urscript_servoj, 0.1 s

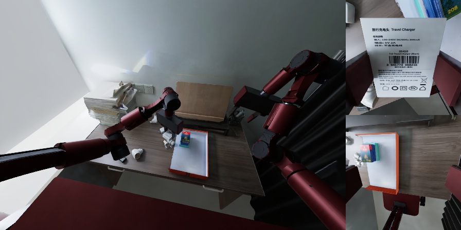R joints 166 -100 -72 -75 -9 142 -3, 573 -238 310, 11 25 -96, -1 -97 -26, 92. L joints -136 -102 143 -82 -33 116 -34, 544 113 132, 0 -1 -100, -50 -86 1, 53. Torso joints 547. Base. Head 10 42. Camera 94 11 704, 73 13 -67, 18 -98 0
servoj([2.8901, -1.7447, -1.2587, -1.3128, -0.1576, 2.4795, -0.0457]) # right
rq_move(1) # right
servoj([-2.3723, -1.7846, 2.5002, -1.4260, -0.5830, 2.0279, -0.5934]) # left
rq_move(107) # left
set_torso([0.547])
set_base([0.000, 0.000, 0.0000])
set_head([0.1757, 0.7315])

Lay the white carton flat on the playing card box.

servoj([-2.4248, -1.8569, 2.5204, -1.2340, -0.5871, 1.9251, -0.7459]) # left
rq_move(122) # left
